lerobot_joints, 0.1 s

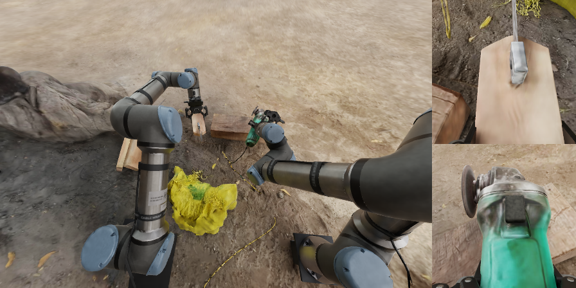R joints -47 -116 -124 2 62 64, 612 -172 215, 66 -1 -75, -37 -88 -31, 63. L joints -92 -149 -47 -105 84 165, 682 205 151, -52 -9 -85, -24 97 5, 81. Camera 86 24 900, 50 5 -87, 7 -100 -2
{"right_j1.pos": -46.8, "right_j2.pos": -116.1, "right_j3.pos": -123.6, "right_j4.pos": 2.0, "right_j5.pos": 62.3, "right_j6.pos": 63.7, "right_grip.pos": 71, "left_j1.pos": -91.8, "left_j2.pos": -148.8, "left_j3.pos": -47.2, "left_j4.pos": -104.9, "left_j5.pos": 83.8, "left_j6.pos": 164.5, "left_grip.pos": 92}

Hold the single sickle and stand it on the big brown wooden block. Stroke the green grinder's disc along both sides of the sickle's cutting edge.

{"right_j1.pos": -42.7, "right_j2.pos": -105.2, "right_j3.pos": -130.2, "right_j4.pos": -9.1, "right_j5.pos": 62.8, "right_j6.pos": 97.6, "right_grip.pos": 25, "left_j1.pos": -91.1, "left_j2.pos": -145.5, "left_j3.pos": -51.1, "left_j4.pos": -99.1, "left_j5.pos": 71.6, "left_j6.pos": 143.5, "left_grip.pos": 46}
